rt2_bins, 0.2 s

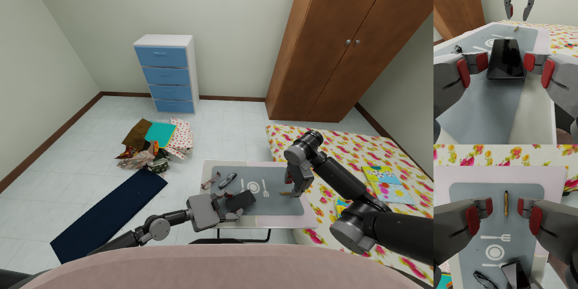R 416 -406 59, 1 -19 -98, -100 1 -1, 65. L 354 -106 31, 34 -82 -45, -93 -37 -2, 61. Base. Camera 78 2 829, 65 -1 -76, -1 -100 0

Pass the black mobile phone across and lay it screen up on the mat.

0 128 128 128 128 128 128 102 128 128 128 128 128 128 195 128 128 128
